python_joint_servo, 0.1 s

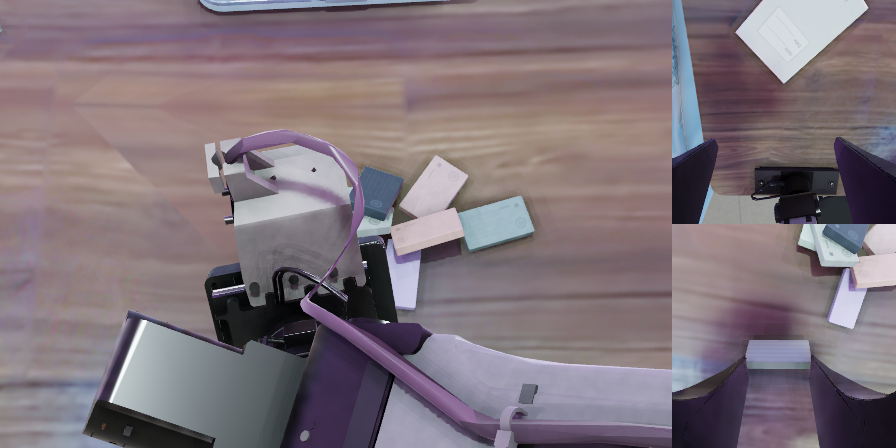R joints 74 98 55 -31 37 56, 164 -26 33, 63 3 -77, 18 -98 10, 43. L joints 12 86 110 -88 5 9, 274 359 306, 45 1 -89, 3 -100 0, 87. Camera 0 -28 708, 34 -1 -94, 1 -100 1
right.servo_j([1.287, 1.712, 0.956, -0.548, 0.644, 0.986])
right.gripper.move(0.043)
left.servo_j([0.214, 1.502, 1.924, -1.528, 0.085, 0.155])
left.gripper.move(0.087)

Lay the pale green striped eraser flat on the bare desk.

right.servo_j([1.336, 1.752, 1.015, -0.579, 0.803, 1.224])
right.gripper.move(0.034)
